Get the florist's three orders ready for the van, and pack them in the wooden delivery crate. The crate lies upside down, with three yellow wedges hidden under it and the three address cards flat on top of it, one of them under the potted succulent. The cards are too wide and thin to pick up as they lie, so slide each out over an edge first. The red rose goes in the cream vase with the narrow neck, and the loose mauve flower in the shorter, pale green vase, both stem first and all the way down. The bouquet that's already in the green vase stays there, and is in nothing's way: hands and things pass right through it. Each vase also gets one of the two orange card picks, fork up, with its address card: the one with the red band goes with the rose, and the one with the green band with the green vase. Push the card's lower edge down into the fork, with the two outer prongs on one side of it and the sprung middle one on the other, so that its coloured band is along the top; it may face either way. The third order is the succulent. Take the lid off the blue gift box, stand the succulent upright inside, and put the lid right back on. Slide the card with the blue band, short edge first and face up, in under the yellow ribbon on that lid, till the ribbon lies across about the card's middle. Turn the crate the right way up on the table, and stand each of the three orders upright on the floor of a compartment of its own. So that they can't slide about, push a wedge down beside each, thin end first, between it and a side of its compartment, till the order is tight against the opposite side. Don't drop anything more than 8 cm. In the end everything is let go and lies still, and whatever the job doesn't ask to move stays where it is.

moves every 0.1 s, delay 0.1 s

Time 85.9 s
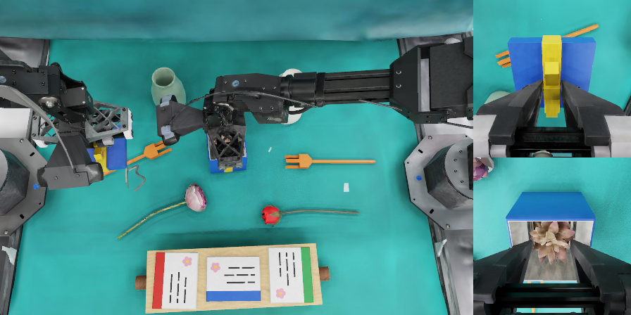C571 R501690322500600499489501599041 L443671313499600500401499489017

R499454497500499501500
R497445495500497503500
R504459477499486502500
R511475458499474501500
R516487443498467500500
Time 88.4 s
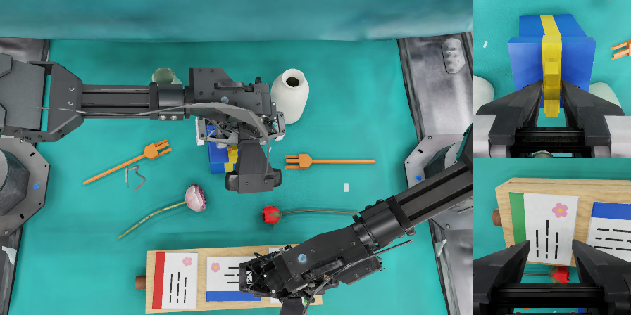C571 R527682257510599500401510496045 L503678320482597514402483487017

L500493499
L500493499
L500493499
L500493499
L500493500
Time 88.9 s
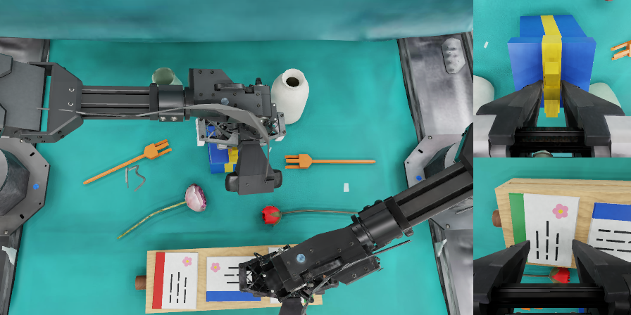C571 R527683257511599500401511496045 L503678320482597514402484486017

L499496500
hold
hold
hold
hold
R501506500500500500525 L501504500
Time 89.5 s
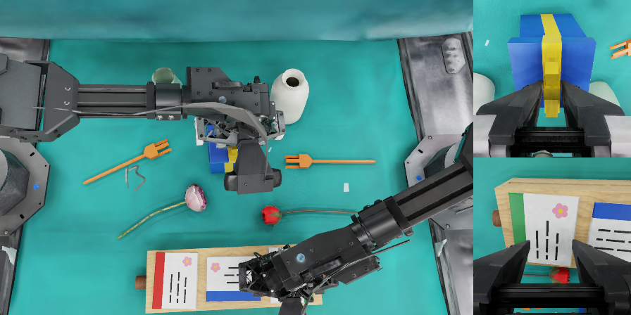C571 R527683257511599500401511496045 L503677320483597514402485486017

R500511501500501500525 L501510499
R500515501500501500515 L502511499499501500490
R500515501 L502512499
R500513500 L501509500
R500511500 L499509500
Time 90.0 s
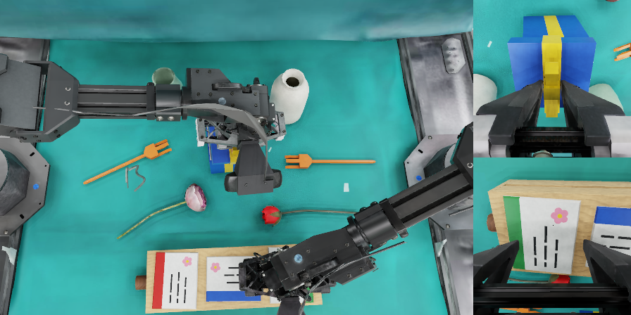C571 R527688257511599500401511496069 L504678320484598514402486486017

R500507500 L495509503
R500504500 L491507506
R505504500 L491504508
R510503501 L493500509
R521503501 L496500509
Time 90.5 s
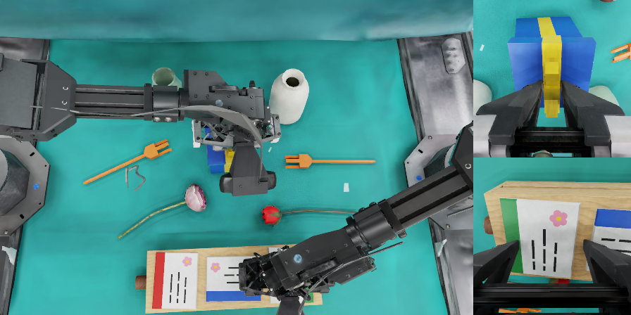C571 R527689257510600500401510497070 L502680320483598514402485487017

R529502501 L498501507
R532502500 L498503506498500499490
R532502498 L498505505496500496490
R526502498 L497506505495499495490
R521501497 L497506506494499494490
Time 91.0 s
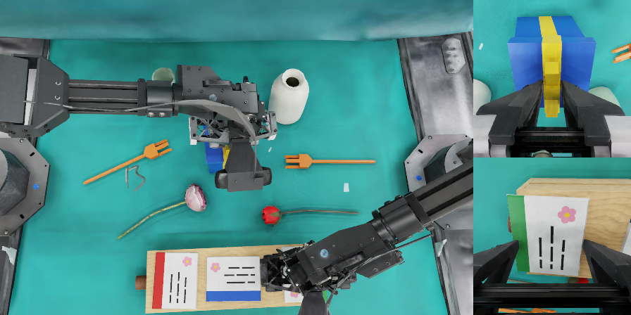C571 R536689258509600499400509497070 L501681321486598511401488488017

R514502498 L498507505494500494490
R509502497 L499508504494500494490
R503500497 L499510503494500494490
R499498497 L500509502494500494490
R498493497 L500506502496499496490
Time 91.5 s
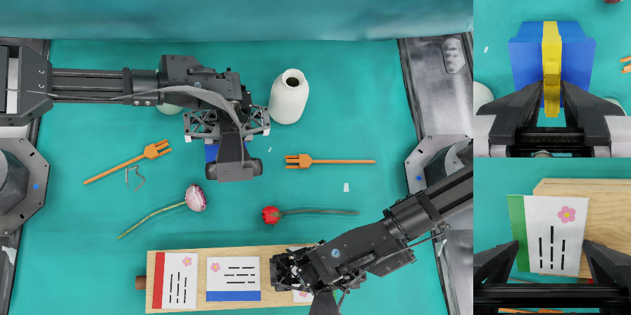C571 R539689259510600500401510497070 L500683322496600503401497489017

R496487496 L500504502498499498490
R495485496 L500503502
R496484496 L500503502
R496487496 L499503502
R496490496 L500503502
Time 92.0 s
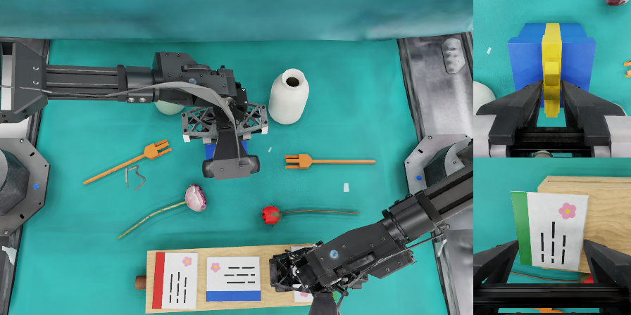C571 R540686259513599501401513496070 L500683322499600502401499488017

R496492496 L500503502
R495492496499500503500 L500503501
R496494497 L500502501
R499497498 L499502501
R500498498 L499503501
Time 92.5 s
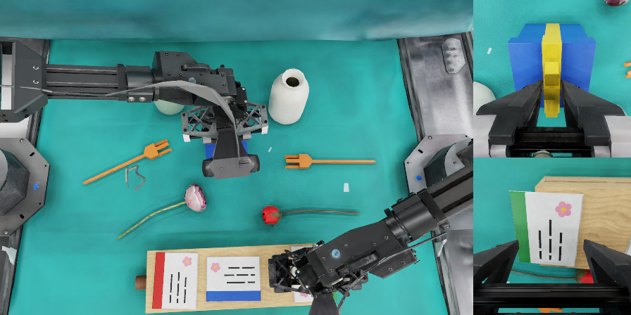C571 R539684258511599500401511497070 L500684322499600501401500488017

L499503501
L500502502
L500502502
L499502502
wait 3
L500502501500500500514
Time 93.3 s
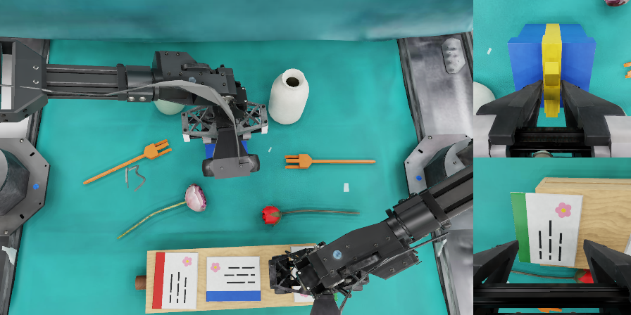C571 R539684258511599500401511496070 L500684322499600501401500488017

L500501501500500500514
L500501501500500500510
L500499497
L500499495
L501499495
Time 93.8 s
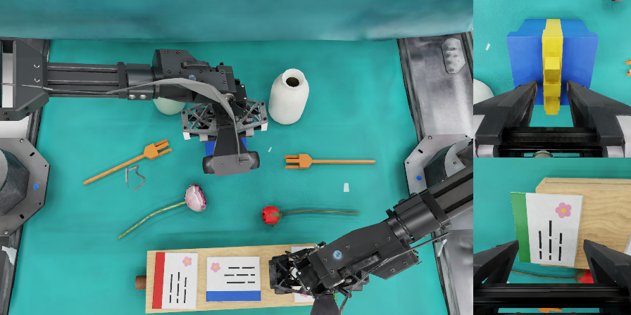C571 R539684258511599500401511496070 L500684323500600501401500487030

L500482496
L500465497
L498457494498493498500
L496455490497485495500
L487471482494470494500
L480485475492458494500
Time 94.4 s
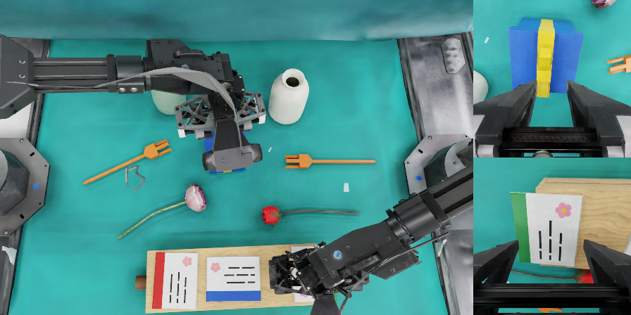C571 R539684258511599500401511496070 L497675321498600498403498474030

L475500472490452497500
L475505470489452498500
L474512471488452501500
L475515471489452502500
L475520472489451505500
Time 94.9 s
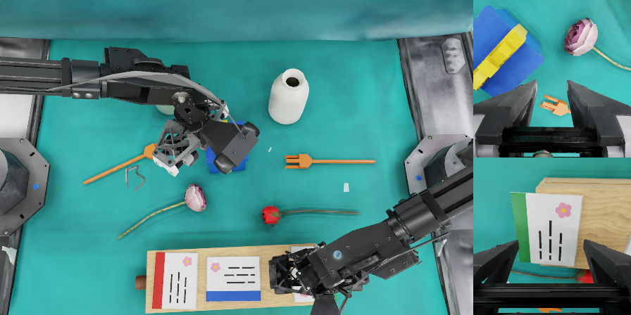C571 R539684258511599500401511496070 L486678310505599485448490415030

L476522472489452507500
L478525474490457509500
L480527477491461509500
L487524482494474506500
L493520487497485503500
